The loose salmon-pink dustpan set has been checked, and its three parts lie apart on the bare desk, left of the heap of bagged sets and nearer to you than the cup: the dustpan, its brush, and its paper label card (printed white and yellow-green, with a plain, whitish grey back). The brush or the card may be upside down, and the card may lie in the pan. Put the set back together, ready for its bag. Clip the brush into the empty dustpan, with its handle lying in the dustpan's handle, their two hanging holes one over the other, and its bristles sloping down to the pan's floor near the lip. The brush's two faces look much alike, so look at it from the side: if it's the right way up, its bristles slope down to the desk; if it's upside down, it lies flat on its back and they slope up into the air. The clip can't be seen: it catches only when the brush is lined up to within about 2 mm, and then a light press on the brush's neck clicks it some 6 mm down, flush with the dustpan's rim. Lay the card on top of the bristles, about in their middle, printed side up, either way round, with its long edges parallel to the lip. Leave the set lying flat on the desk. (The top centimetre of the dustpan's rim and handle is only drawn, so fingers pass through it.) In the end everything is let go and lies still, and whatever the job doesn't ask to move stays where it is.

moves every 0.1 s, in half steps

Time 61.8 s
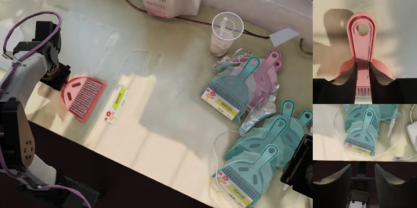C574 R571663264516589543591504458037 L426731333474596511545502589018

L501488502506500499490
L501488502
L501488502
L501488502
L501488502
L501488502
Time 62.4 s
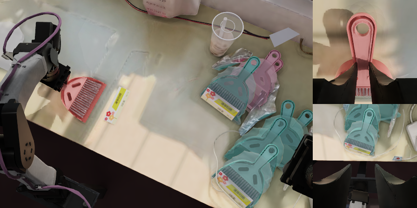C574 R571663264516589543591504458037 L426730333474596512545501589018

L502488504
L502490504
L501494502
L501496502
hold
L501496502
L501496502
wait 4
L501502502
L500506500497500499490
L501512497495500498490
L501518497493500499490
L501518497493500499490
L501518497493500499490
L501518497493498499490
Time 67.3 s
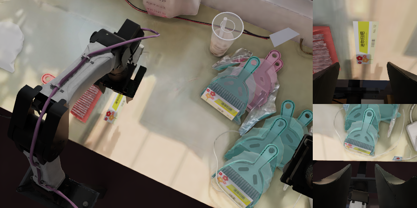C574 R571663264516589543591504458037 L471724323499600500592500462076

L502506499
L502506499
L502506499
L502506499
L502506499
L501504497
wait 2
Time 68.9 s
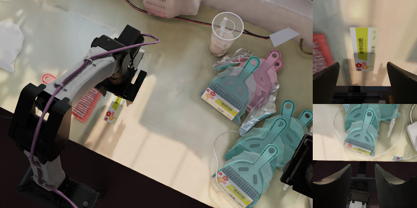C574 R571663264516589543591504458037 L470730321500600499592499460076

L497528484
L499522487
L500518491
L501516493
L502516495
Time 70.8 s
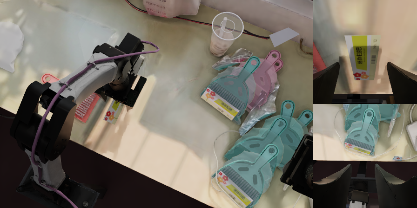C574 R571663264516589543591504458037 L470736320500600499591499459076

L499514492495498504460
L499514492495498504460
L497512493495498504476
L498512495497498503495
L498512495497498503495
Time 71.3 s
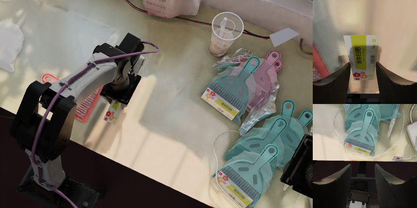C574 R571663264516589543591504458037 L470736319500600498591499459040

L497512493497498503495
L497502493497498503505
L497494493
L498456495
L498420496
L501402513
L503398527514498496500
L465422533520502504500
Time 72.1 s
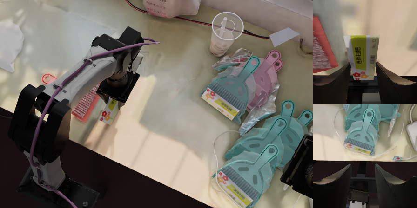C574 R571663264516589543591504458037 L469725317497600493591500459040

L425450538524504513500
L386476545523506522500
L361494541522508530500
L390512532519510527500
L423518519514510522500
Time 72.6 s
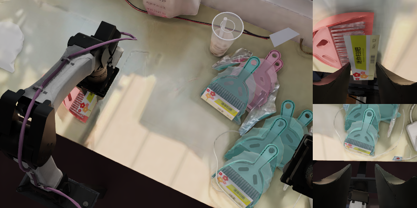C574 R571663264516589543591504458037 L451726323487599503589513457040

L457508511510506513500
L472498506509502509500
L479490507507500506500
L484486507507498506500
L484486507507498506500
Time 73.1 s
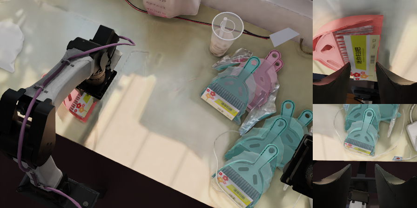C574 R571663264516589543591504458037 L449729324484599504588516454040

L484486507508498503500
L485486507508498503500
L485484507506498504500
L485482507506498504500
L486482508508496503500
L486482508508496503500
L485482507508496503500
L485482507508496503500
L485482507508496503500
L485482507506496504500
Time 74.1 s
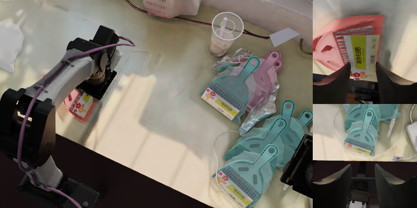C574 R571663264516589543591504458037 L449729324484599505587516454040

L485482507506496504500
L490484507506498504500
L492486506506498504500
L492484506505498502500
L492486506505498502500
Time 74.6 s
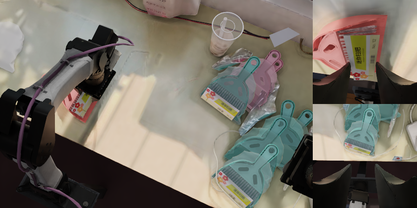C574 R571663264516589543591504458037 L448729324483598505587517454040

L494486505505498502500
L494486505505498502500
L494486505505498502500
L494486505505498502500
L494486505505498502500
L493486503
L495490502
L496494502
hold
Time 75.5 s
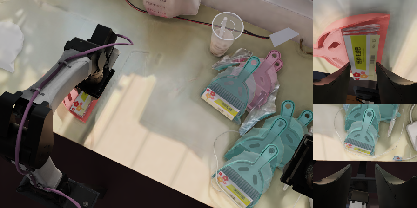C574 R571663264516589543591504458037 L447727325483598507587519455040

hold
L496502500
L496504500
L496510500
L495516498
L495520498
L494518496
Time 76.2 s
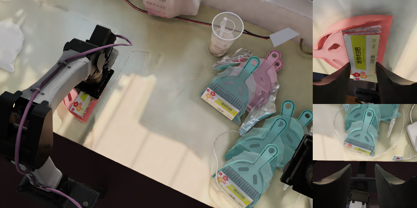C574 R571663264516589543591504458037 L447729325483598508588519456040

L495518498
L495518498
L495516498
L496514495
L497512497
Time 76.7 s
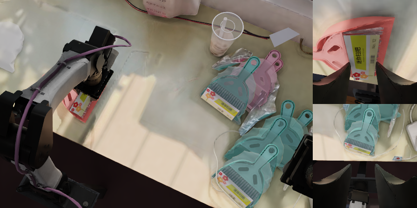C574 R571663264516589543591504458037 L446730325483598508588519456040

L497510497
L497510499
L497510499
L497510499
L497510499
L497510499
L499510498
L498510496
L498510496
L498508496
L498508496
L498508496
L498508496
L499508498
L499508498
L499508498
L499506498
L499506498
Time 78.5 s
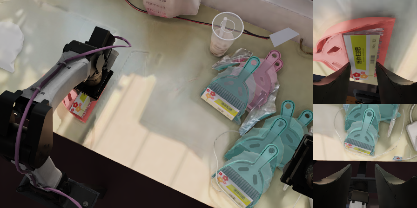C574 R571663264516589543591504458037 L446730325483598508588519456040

L499506498
L499504498
L499504498
L499504498
L499504498
L499504498
L499504498
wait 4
L500498500
L501496502
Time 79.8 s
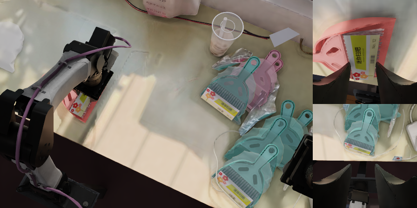C574 R571663264516589543591504458037 L446731324482598507588519456040

L501496502502500499514
L501496502502500499510
L501496502502500499506
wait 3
L502492499
L502486499
L505466498
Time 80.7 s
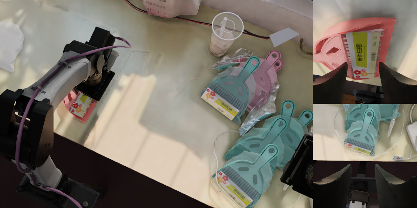C574 R571663264516589543591504458037 L446731324482598507588519456050

L510448498
L516432506505500496500
L522422521513500490500
L522422530517500479500
L523424531517500470500
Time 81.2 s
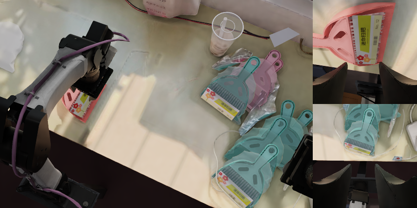C574 R571663264516589543591504458037 L446722324484598507588517456050

L521424537518502461500
L521422537517504455500
L522432530515506460500
L526440523511508466500
L525456513508508474500
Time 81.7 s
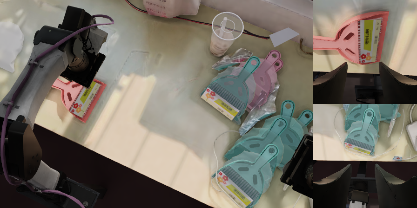C574 R571663264516589543591504458037 L446713330502599514590504457050

L521466508507506481500
L519470507505506487500
L518472505507504490500
L516472506507502490500
L514472507507502490500
L514472507507502490500
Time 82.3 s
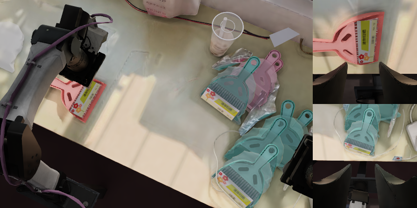C574 R571663264516589543591504458037 L447712330506599514590501456050

L514472507507502492500
L514472507507502492500
L514472507507502492500
L514472507507502492500
L514472507507502492500
L514472507507502492500
L512476508506502493500
L509484505504502494500
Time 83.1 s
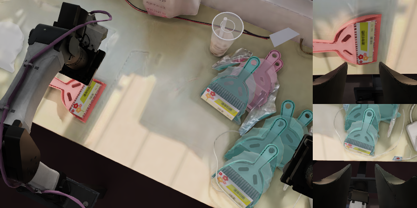C574 R571663264516589543591504458037 L448709331508598517590500455050

L506494499
L504498498
hold
hold
hold
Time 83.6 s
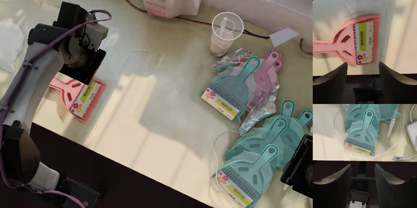C574 R571663264516589543591504458037 L448709331509598517589499455050

hold
hold
hold
hold
hold
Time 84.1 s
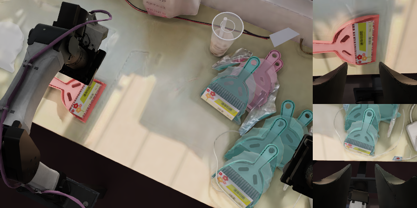C574 R571663264516589543591504458037 L449709330510598517589499455050

hold
hold
hold
hold
hold
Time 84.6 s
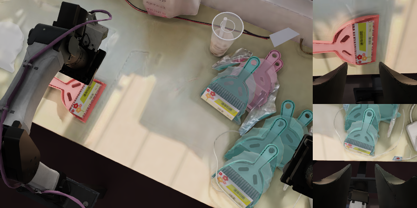C574 R571663264516589543591504458037 L449709331510598517589499455050

done
